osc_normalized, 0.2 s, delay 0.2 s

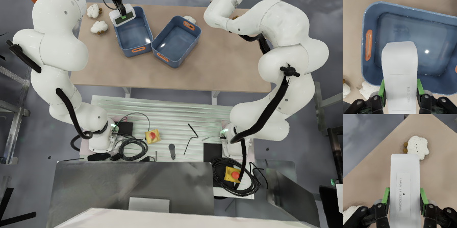R 639 -275 179, 37 -38 -85, -72 -69 0, 47. L 601 297 166, -1 -1 -100, -84 -55 1, 47. Camera -209 -16 1050, 26 1 -97, 5 -100 1

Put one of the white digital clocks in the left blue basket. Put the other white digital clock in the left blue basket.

[0.000, 0.000, 0.000, 0.000, 0.000, 0.000, 0.83, 0.031, -0.039, -0.163, -0.010, 0.001, -0.009, 0.83]
